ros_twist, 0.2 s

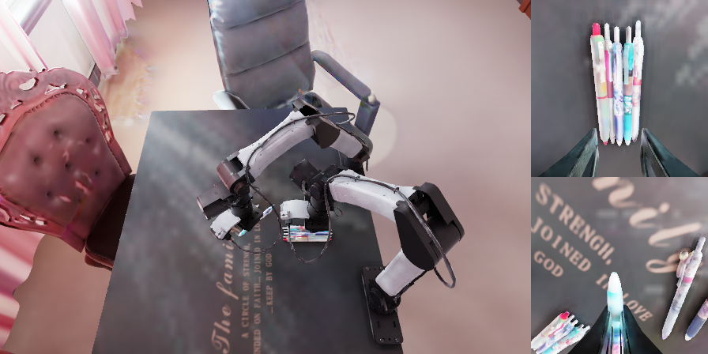R 359 20 70, -12 10 -99, 68 -72 -16, 10. L 170 18 73, 5 -4 -100, -2 -100 4, 36. Camera 316 455 948, -1 -57 -82, -100 2 0

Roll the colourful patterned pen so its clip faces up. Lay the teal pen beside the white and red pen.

right_twist: {linear: {x: -0.109, y: 0.041, z: 0.011}, angular: {x: 0.30, y: 0.35, z: 0.06}}
right_gripper: {position: 0.003}
left_twist: {linear: {x: -0.069, y: 0.067, z: 0.055}, angular: {x: -0.21, y: -0.33, z: -0.20}}
left_gripper: {position: 0.036}
